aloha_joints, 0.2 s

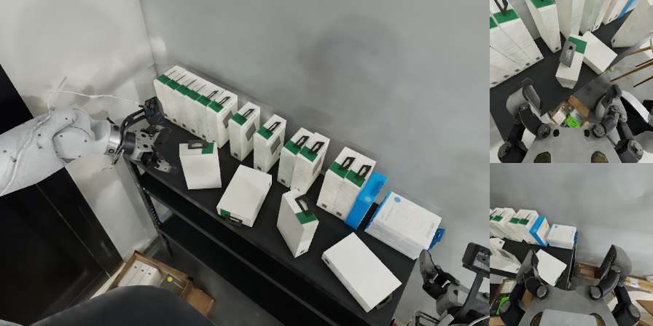R joints -52 -74 88 -121 -71 5 76, 557 -238 248, 95 14 -29, 15 -99 -1, 120. L joints -32 -5 31 -87 -4 -36 -28, 507 419 159, 64 -52 -56, -58 -81 8, 119. Camera 163 -51 812, 51 36 -78, 58 -82 0
[-0.565, -0.082, 0.547, -1.512, -0.062, -0.635, -0.487, 0.99, -0.899, -1.300, 1.540, -2.106, -1.236, 0.084, 1.325, 1.00]

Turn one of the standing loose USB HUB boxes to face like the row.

[-0.615, -0.045, 0.517, -1.659, -0.122, -0.371, -0.631, 1.00, -0.899, -1.300, 1.540, -2.106, -1.236, 0.084, 1.325, 1.00]
